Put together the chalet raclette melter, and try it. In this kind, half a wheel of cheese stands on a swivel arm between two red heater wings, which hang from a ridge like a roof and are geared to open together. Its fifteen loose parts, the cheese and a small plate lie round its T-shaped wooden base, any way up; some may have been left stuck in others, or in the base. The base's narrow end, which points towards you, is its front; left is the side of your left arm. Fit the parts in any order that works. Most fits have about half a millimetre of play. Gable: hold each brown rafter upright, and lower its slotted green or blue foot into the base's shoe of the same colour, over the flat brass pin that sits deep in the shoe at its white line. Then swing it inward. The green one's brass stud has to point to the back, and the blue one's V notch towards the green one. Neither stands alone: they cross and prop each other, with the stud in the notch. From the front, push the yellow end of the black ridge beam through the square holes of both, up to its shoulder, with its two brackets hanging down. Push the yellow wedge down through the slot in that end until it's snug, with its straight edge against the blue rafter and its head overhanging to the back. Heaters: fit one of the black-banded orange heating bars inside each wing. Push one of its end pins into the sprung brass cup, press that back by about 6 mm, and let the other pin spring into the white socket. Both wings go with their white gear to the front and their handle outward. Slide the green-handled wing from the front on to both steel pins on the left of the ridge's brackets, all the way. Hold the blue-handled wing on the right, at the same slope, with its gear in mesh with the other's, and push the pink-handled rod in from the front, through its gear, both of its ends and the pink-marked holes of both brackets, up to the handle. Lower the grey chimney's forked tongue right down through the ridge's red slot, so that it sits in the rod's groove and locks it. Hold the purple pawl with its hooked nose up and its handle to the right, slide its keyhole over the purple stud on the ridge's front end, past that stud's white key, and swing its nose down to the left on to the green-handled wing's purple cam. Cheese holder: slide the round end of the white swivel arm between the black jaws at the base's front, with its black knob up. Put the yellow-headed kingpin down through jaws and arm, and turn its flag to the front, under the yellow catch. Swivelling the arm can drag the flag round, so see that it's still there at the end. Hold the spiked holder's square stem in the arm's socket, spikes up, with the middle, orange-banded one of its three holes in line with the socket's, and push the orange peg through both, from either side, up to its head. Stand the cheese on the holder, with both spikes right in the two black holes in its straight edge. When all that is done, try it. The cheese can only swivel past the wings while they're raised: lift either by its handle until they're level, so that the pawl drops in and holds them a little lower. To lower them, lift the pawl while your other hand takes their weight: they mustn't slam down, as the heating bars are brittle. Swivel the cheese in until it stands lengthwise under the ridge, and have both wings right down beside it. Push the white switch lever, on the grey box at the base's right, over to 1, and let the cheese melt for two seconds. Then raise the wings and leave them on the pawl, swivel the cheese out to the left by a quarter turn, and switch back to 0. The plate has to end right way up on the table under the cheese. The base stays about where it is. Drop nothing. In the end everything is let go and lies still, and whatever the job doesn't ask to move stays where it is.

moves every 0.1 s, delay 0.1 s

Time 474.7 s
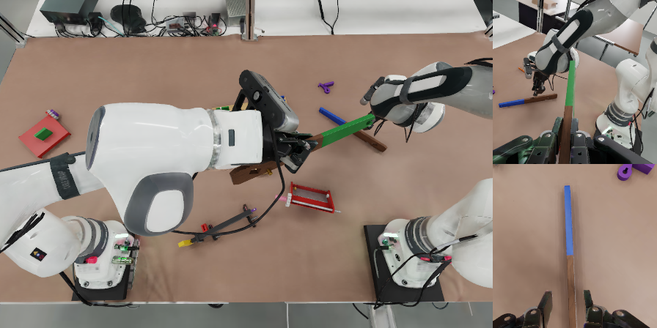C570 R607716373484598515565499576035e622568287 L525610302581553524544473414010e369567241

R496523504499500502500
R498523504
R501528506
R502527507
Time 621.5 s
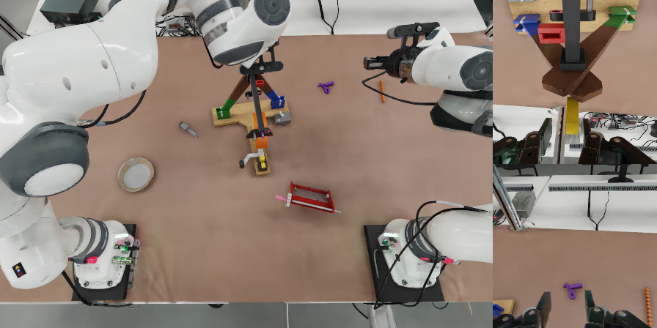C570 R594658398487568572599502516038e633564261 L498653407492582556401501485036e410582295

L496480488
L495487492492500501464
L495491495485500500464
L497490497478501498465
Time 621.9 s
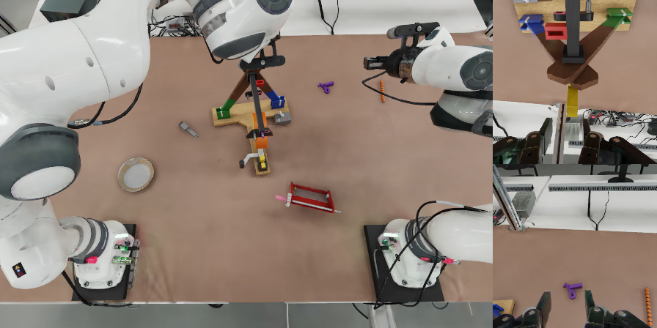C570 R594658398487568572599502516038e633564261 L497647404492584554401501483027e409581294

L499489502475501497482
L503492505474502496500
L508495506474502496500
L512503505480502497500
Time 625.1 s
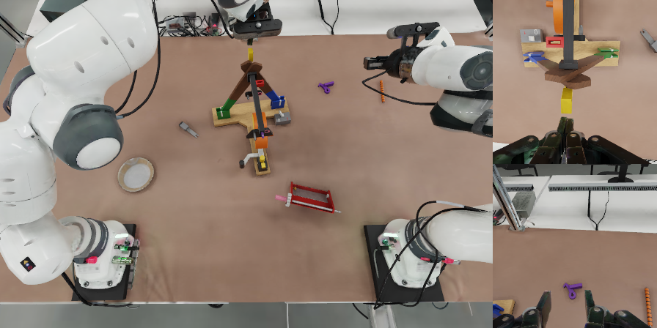C570 R594658398487568572599502516038e633564261 L496647407496598520402499482000e414595309

L504501495497502499500
L503501496498502499500
L503500497498502499500
L503500497498502499500
L503504497498502499500
L503508497498502499500
L503511497498502499500
L503514497498502499500
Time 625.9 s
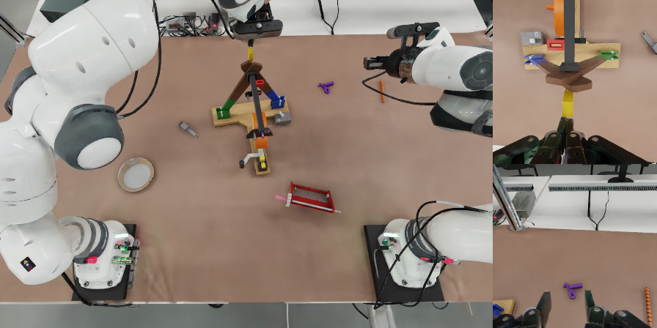C570 R594658398487568572599502516038e633564261 L496648406496598519402499483000e415596309

L503515497
L503516498
L502515497
L501517497
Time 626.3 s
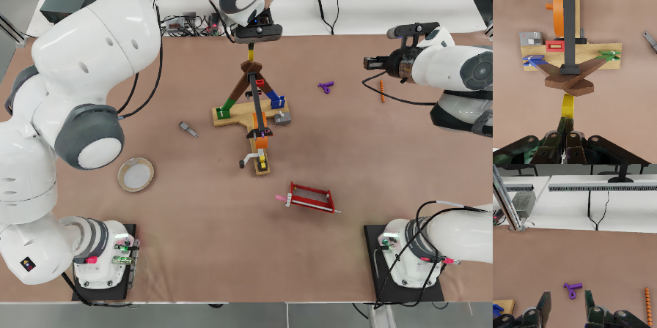C570 R594658398487568572599502516038e633564261 L496651406496598519401499483000e415596309

L501520495
L501523493
L501526492497502500500
L501529490497502500500
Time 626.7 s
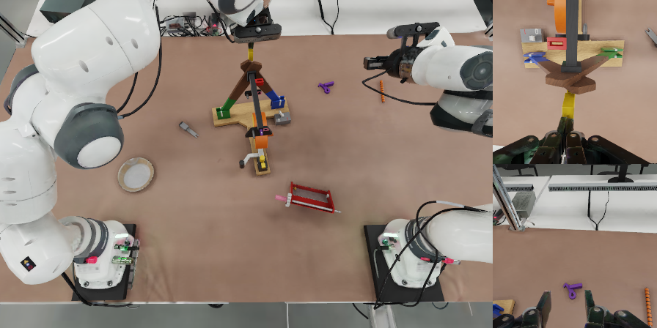C570 R594658398487568572599502516038e633564261 L496651408497598520402500483000e414596310

L502533490497502500500
L502536489497502500500
L502540488496502501500
L502543488496502501500
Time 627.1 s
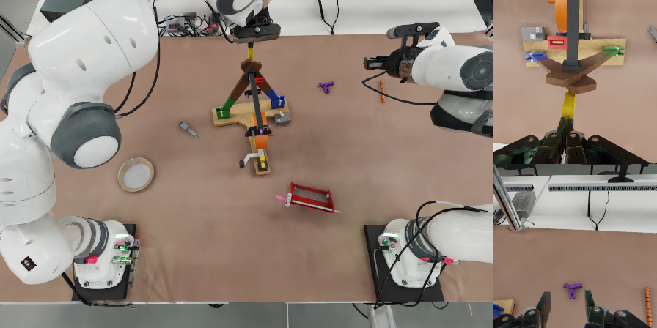C570 R594658398487568572599502516038e633564261 L496651409498598521401502483000e413595309

L502547488496501501500
L502551487496501501500
L502554487495501502500
L502558487495501502500
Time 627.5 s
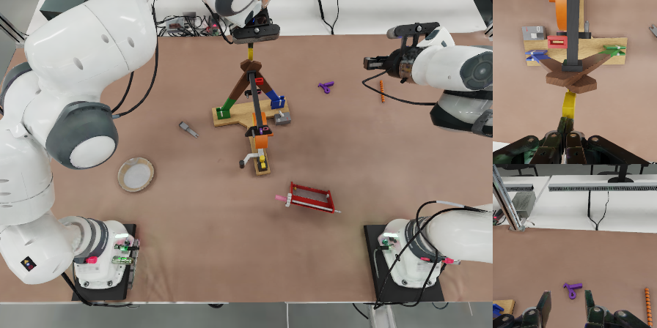C570 R594658398487568572599502516038e633564261 L496651409499598522401503483000e413594309

L502561487495501502500
L500500500500500500500
hold
hold
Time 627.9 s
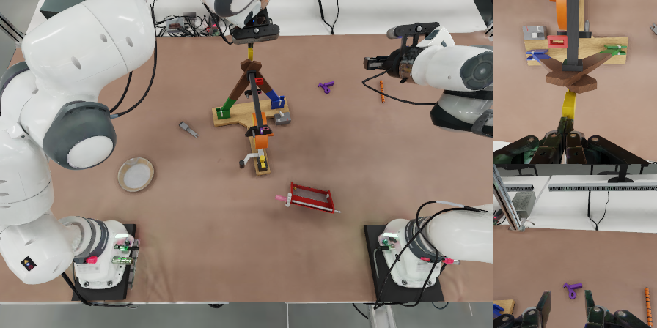C570 R594658398487568572599502516038e633564261 L496651409499597523401503483000e412593308

hold
L500490499500500500540
L500478498500500500540
L499464495500500501540
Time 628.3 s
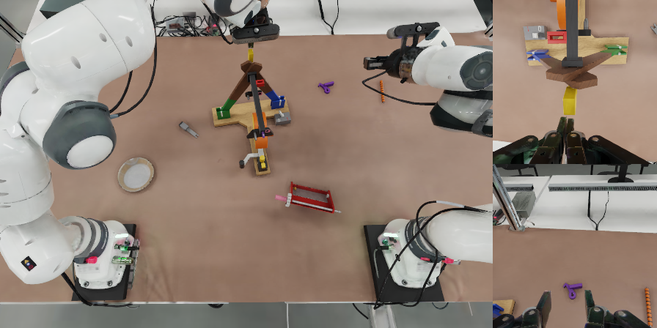C570 R594658398487568572599502516038e633564261 L496650409500597522401504483007e412593308

L499454492500500501540
L500464494500500501528
L501479498501501501515
L501493501
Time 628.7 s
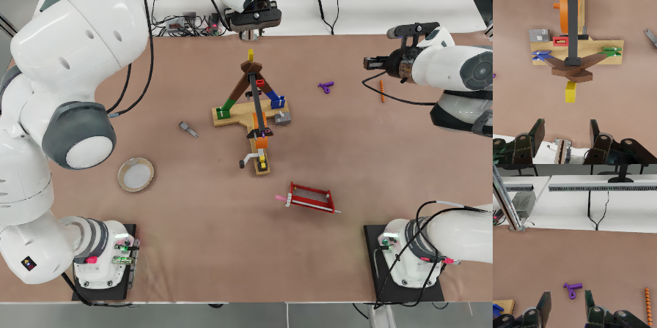C570 R594658398487568572599502516038e633564261 L496639407500598522402504483053e412593308

L501501502
L500502501
hold
hold
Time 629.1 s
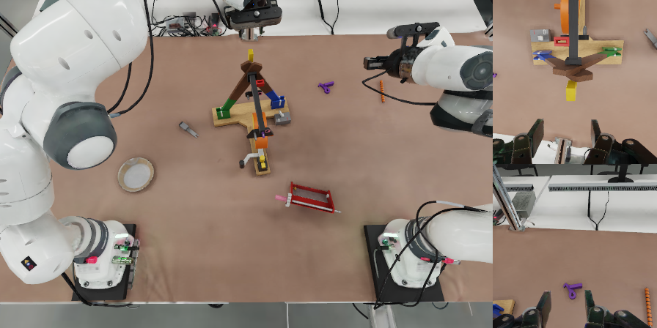C570 R594658398487568572599502516038e633564261 L496639407500598522402504482055e413593308

L500498501
L500498501
L500498501
hold
hold
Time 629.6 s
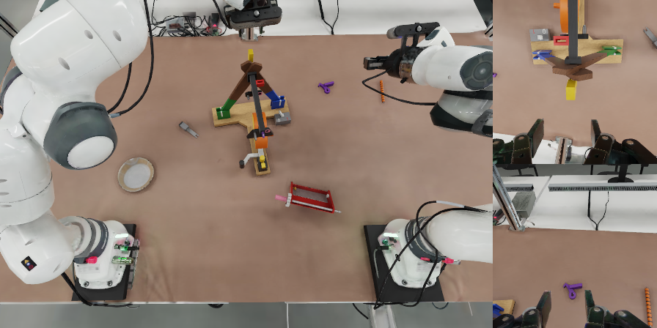C570 R594658398487568572599502516038e633564261 L496638407500597522401504483055e413593308

hold
hold
L501506494495500501460
L502511488490500500460
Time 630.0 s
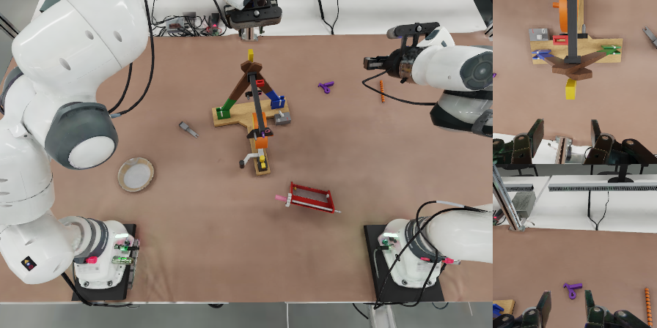C570 R594658398487568572599502516038e633564261 L496639407499598522401503484054e413594309

L504510491491500499460
L507513492490500497463
L507514493490500496479
L507514492489500495486
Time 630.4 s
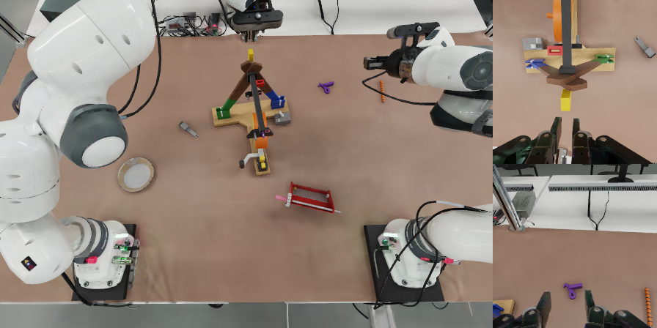C570 R594658398487568572599502516038e633564261 L495642404496599516401498483008e416598311

L506510494491500495500
L506508496493500495500
L506507497495500495500
L505508497496500496500
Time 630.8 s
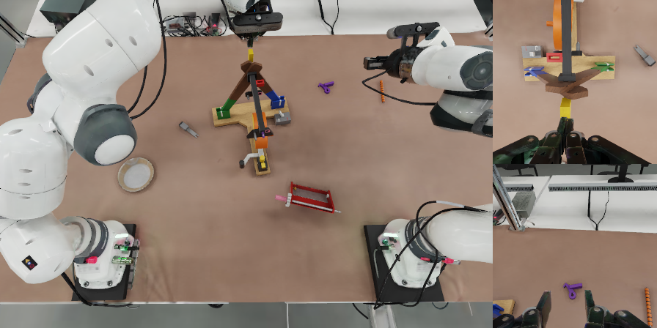C570 R594658398487568572599502516038e633564261 L496645403496599510402498483000e417603314

L505508496496500496500
L505509497497500496500
L505508497497500495500
L505506497497500495500
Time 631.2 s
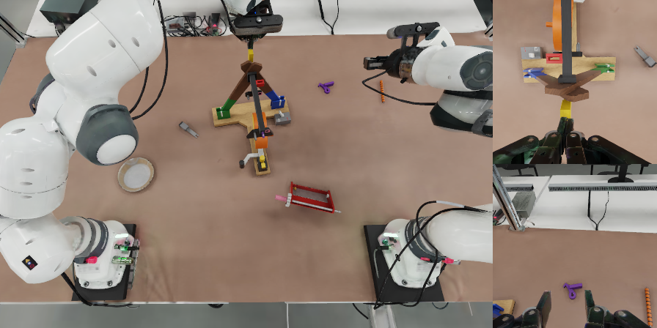C570 R594658398487568572599502516038e633564261 L496647403496599509401497483000e417603314

L504503497497500495500
L503501496497500495500
L504500496497500495500
L504500496497500495500
L504500496497500495500
L504500496497500495500
L503500496497500495500
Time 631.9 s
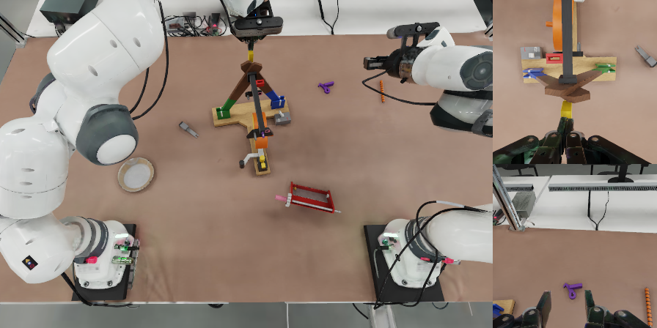C570 R594658398487568572599502516038e633564261 L496648403496600509401498483000e417603314

L501500497498500496500
L498501496
L498501495
L498501494e496493497
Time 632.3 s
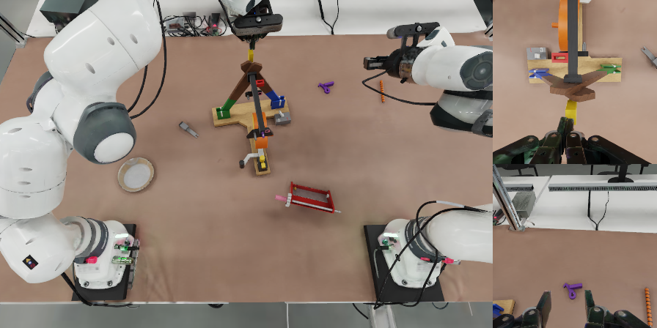C570 R594658398487568572599502516038e633564261 L497648404500600508401501483000e416603314

L498501494
L499501494
L499501495e498495498
L498501495
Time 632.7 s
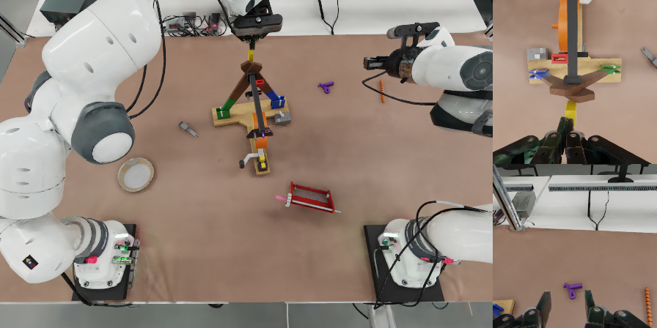C570 R594658398487568572599502516038e633564261 L497648403500600508401501483000e416602314

L498501495
L498501496e498496498
L498501496e498496498
L498501496
L498501496
L498501496
L497501497
L497500498
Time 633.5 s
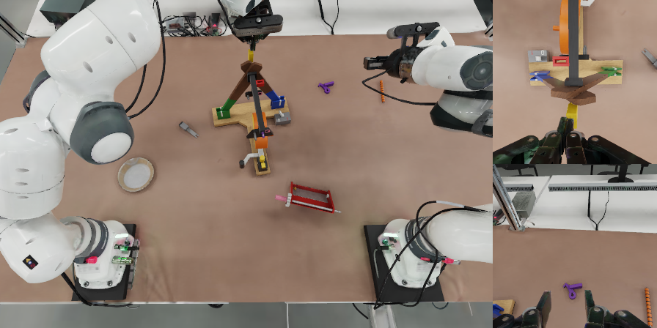C570 R594658398487568572599502516038e633564261 L498648402500600507401502483000e416601314

L497500499
L498500500
L498504501
L499508501
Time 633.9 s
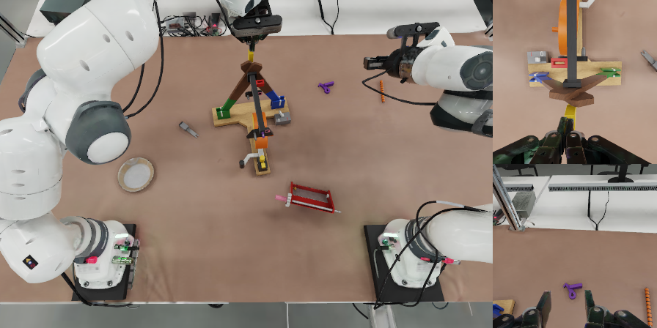C570 R594658398487568572599502516038e633564261 L497648402500600507401501483000e415600313

L499511501
L498512500
L498512500
L498512500
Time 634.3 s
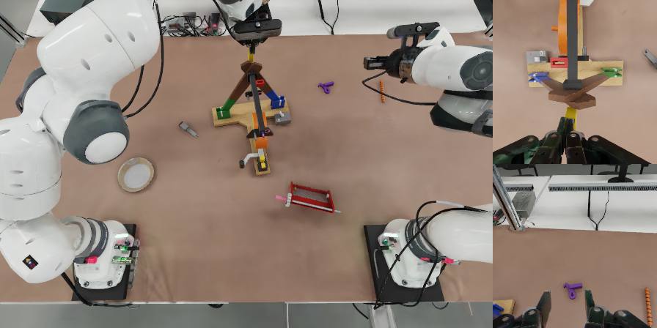C570 R594658398487568572599502516038e633564261 L497651402501600507401502483000e415599313

L498514499
L498518499
L498520499
L498521499
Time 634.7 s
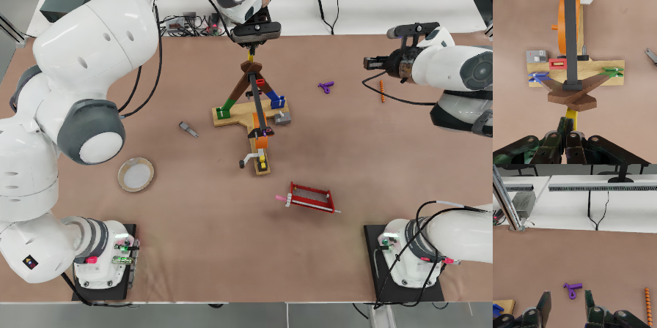C570 R594658398487568572599502516038e633564261 L497653402501600508401502484000e414597312

L498521499
L498524499
L498527499
L498531498498499502500
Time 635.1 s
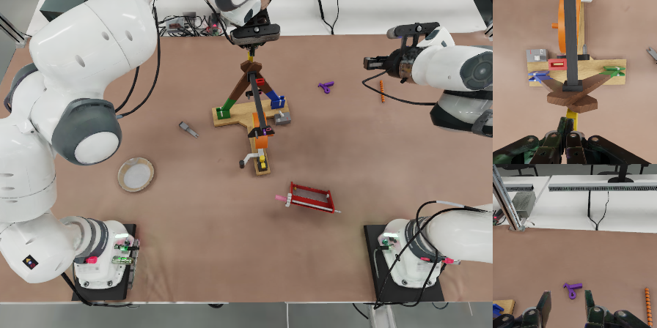C570 R594658398487568572599502516038e633564261 L497654403502600509401503484000e413596311

L498534497497499502500
L498538497497499503500
L498541497497499503500
L498545497497499503500
